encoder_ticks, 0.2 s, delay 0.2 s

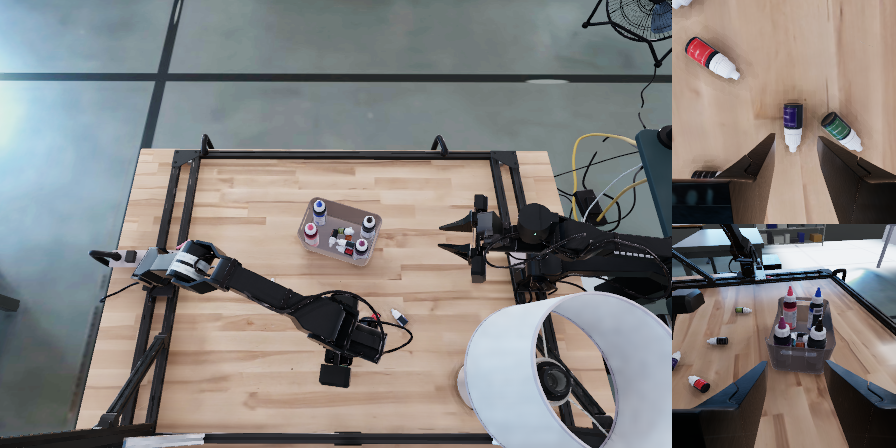R joints -9 26 20 -15 1 0, 45 -210 189, 17 93 -34, 98 -18 0, 37. L joints -21 130 112 -61 -3 -14, -169 10 72, -2 -17 -98, -99 12 0, 27. Camera -293 31 1006, 41 0 -91, 0 -100 0
1942,2344,2279,1882,2056,2050,37,1808,3531,3322,1353,2017,1889,27

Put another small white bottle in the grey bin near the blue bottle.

1942,2344,2279,1882,2056,2050,38,1807,3540,3304,1379,2019,1888,26
